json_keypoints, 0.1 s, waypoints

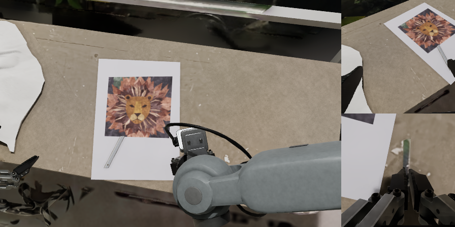R 411 -121 11, 26 -3 -96, -11 -99 0, 8. L 536 196 161, 44 -63 -64, -82 -57 0, 99. Camera 289 -97 872, 27 -1 -96, -32 -94 -8
{"right": {"points": [379.6, -117.7, 126.8, 412.7, -107.4, 11.1, 409.4, -135.4, 11.1]}, "left": {"points": [483.3, 270.9, 237.9, 486.8, 161.4, 160.7, 584.6, 229.7, 160.6]}}

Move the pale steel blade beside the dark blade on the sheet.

{"right": {"points": [379.5, -117.5, 153.2, 411.8, -111.6, 37.4, 409.7, -131.5, 37.5]}, "left": {"points": [483.9, 270.9, 237.3, 487.0, 161.0, 160.2, 585.7, 230.0, 160.0]}}
